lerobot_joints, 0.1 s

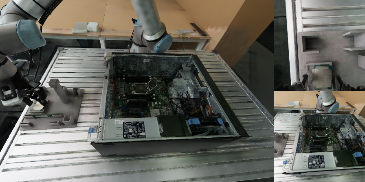R joints 27 -57 92 -122 -88 -57, 418 -501 37, 1 6 -100, 10 99 6, 57. Camera 740 -135 511, -62 12 -77, 9 99 8
{"j1.pos": 27.3, "j2.pos": -57.2, "j3.pos": 92.4, "j4.pos": -122.0, "j5.pos": -88.3, "j6.pos": -57.1, "grip.pos": 65}

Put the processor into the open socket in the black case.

{"j1.pos": 27.3, "j2.pos": -57.0, "j3.pos": 92.7, "j4.pos": -122.6, "j5.pos": -88.3, "j6.pos": -57.0, "grip.pos": 65}
